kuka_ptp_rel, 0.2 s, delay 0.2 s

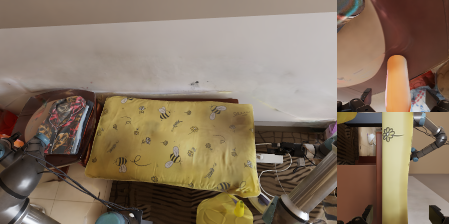R joints 50 -38 107 -70 -38 -90, 461 -341 454, 5 100 0, 0 0 100, 88. L joints 143 -54 95 -174 -90 0, 379 1117 622, 42 54 -73, -80 61 0, 87. Camera 19 20 1687, 46 16 -87, 9 -99 -13

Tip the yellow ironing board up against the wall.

L: PTP_REL {A1 0.01, A2 -1.35, A3 1.03, A4 0.32, A5 -0.01, A6 0.01}
L: GRIP(87.6)
